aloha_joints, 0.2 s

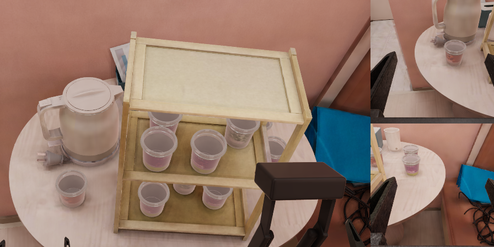R joints 1 -2 0 -2 1 -2, 131 -322 187, 100 1 -2, 1 -100 4, 100. L joints 2 1 0 -2 0 1, 132 325 187, 100 2 -4, 2 -100 -6, 100. Camera -250 218 954, 64 -19 -75, -14 -98 13
[0.029, 0.013, 0.007, -0.028, 0.002, 0.012, 1.00, 0.009, -0.036, 0.005, -0.032, 0.016, -0.034, 1.00]

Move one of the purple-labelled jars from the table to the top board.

[0.034, 0.049, -0.003, -0.050, -0.035, 0.011, 0.61, -0.002, 0.012, 0.000, -0.058, 0.046, -0.034, 0.89]
